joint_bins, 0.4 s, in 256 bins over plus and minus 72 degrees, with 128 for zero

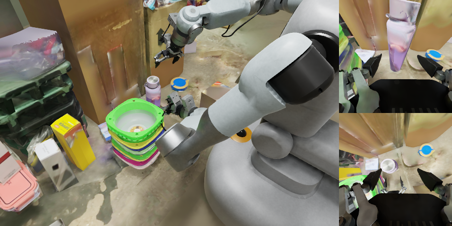R joints 5 62 -48 94 132 -4 79, 559 -54 349, 43 0 -90, -32 -94 -15, 92. L joints 27 -67 62 -76 -56 -22 -52, 526 14 179, 91 -15 -38, -16 -99 1, 91. Camera -55 651 1053, 42 -51 -74, -77 -64 0

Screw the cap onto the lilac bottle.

132 127 123 128 131 130 126 254 129 130 129 124 129 129 125 255
